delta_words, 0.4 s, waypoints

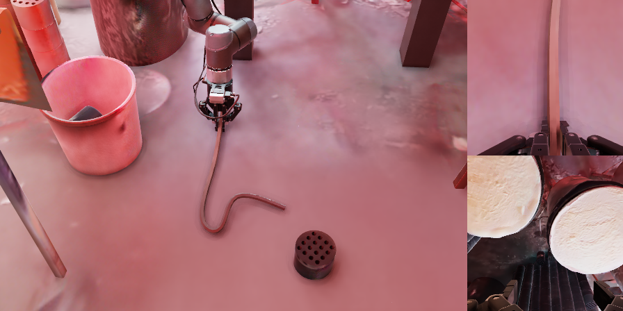R 709 46 1810, 5 89 46, -99 0 11, 88. L -66 1191 1121, -2 98 -21, -99 0 11, 15. Camera 1205, -2 76 64, 100 2 0

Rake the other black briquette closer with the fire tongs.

R open 1 L right 7 up 13 near 18 tipaway 3 cw 2 close 15
